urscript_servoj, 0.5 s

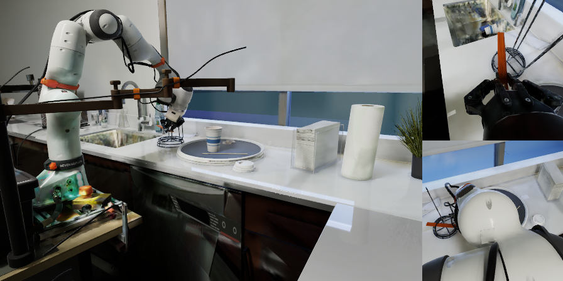R joints -9 14 5 -126 63 133 55, 582 83 110, 21 65 -73, 95 -31 0, 25. Camera -407 -1067 395, 74 63 -23, 65 -76 -2
servoj([-0.1542, 0.2523, 0.0831, -2.1951, 1.0933, 2.3203, 0.9618])
rq_move(180)

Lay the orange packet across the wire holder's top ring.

servoj([-0.1625, 0.2439, 0.0941, -2.2226, 1.0947, 2.3515, 0.9642])
rq_move(254)
